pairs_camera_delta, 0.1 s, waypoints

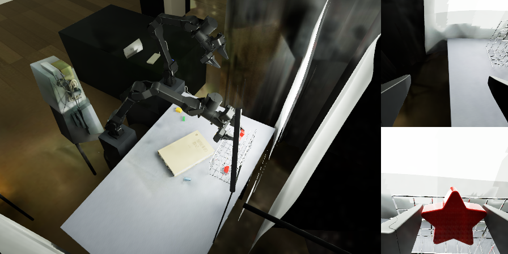R 218 31 1090, 83 56 -7, -49 64 -59, 59. L 164 -336 1257, 66 72 21, -53 65 -54, 86. Camera 1033, 0 -65 -76

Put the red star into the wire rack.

R: position x=+4 y=+12 z=+12 rotation rx=-0.7 ry=+2.8 rz=-2.2 grip=-41 | L: position x=+0 y=+0 z=+0 rotation rx=+0.0 ry=+0.0 rz=-0.1
